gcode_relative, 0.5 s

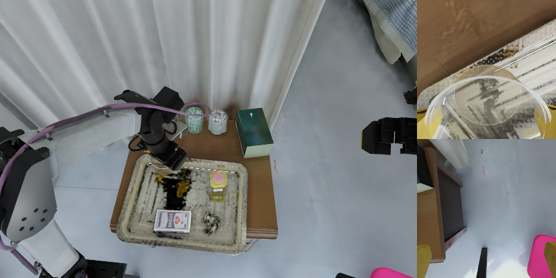R 278 -360 297, 45 0 -89, -2 -100 -1, 94. L 320 144 79, 8 -4 -100, -47 -88 0, 78. Camera 5 -13 697, 53 5 -85, 9 -100 0

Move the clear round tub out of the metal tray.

T2 G91 G1 X64.2 Y1.9 Z-9.4 A-0.2 B-0.5 C4.7 S74.9
